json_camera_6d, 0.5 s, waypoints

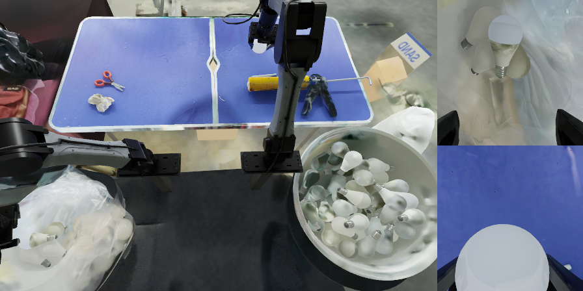R 163 -399 880, -2 20 98, 100 9 0, 58. L -627 262 676, -24 46 86, -31 -87 38, 73. Camera 938, 2 -41 -91
{"right": {"position": [0.163, -0.399, 0.880], "rotation": [0.087, -0.976, 0.198, 0.996, 0.089, 0.004], "gripper": 0.058}, "left": {"position": [-0.627, 0.262, 0.676], "rotation": [-0.922, 0.175, -0.346, -0.309, -0.872, 0.381], "gripper": 0.073}}

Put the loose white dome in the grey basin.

{"right": {"position": [0.340, -0.279, 0.810], "rotation": [0.579, -0.800, 0.157, 0.809, 0.539, -0.235], "gripper": 0.054}, "left": {"position": [-0.627, 0.261, 0.676], "rotation": [-0.921, 0.175, -0.348, -0.309, -0.872, 0.380], "gripper": 0.074}}
